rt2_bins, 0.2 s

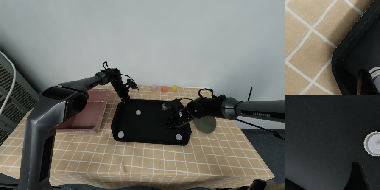R 286 -147 60, 28 14 -95, 45 -89 0, 41. L 469 110 44, 13 -19 -97, -84 -54 0, 28. Camera -2 13 534, 73 -1 -68, -1 -100 0

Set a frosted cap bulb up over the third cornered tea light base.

0 129 126 126 128 128 128 149 128 130 126 130 128 129 211
